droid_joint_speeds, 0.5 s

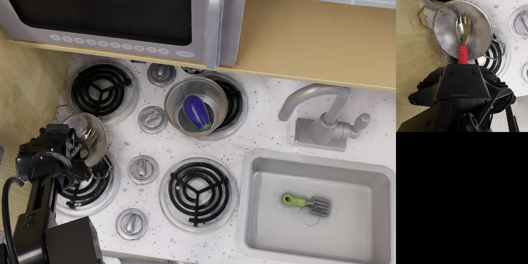R joints 26 15 31 18 31 34, 283 154 88, 14 22 -97, -38 -89 -26, 45. Camera 72 -85 821, 37 5 -93, 12 -99 0

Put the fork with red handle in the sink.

[0.02, 0.01, 0.01, 0.00, -0.01, 0.06, 0.20]
